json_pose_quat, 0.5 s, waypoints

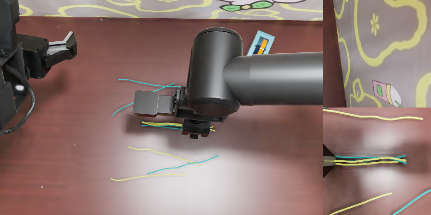R 326 -71 20, 1 0 -100, 100 -9 1, 1. L 462 223 218, 81 -12 -58, -15 -99 0, 107. Camera 135 3 842, 27 0 -96, 2 -100 1
{"right": {"position": [0.326, -0.071, 0.020], "rotation": [0.000, 0.739, 0.674, 0.004], "gripper": 0.001}, "left": {"position": [0.462, 0.223, 0.218], "rotation": [0.034, 0.886, -0.066, 0.458], "gripper": 0.107}}

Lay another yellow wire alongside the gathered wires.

{"right": {"position": [0.324, -0.069, 0.032], "rotation": [0.000, 0.740, 0.673, 0.004], "gripper": 0.012}}
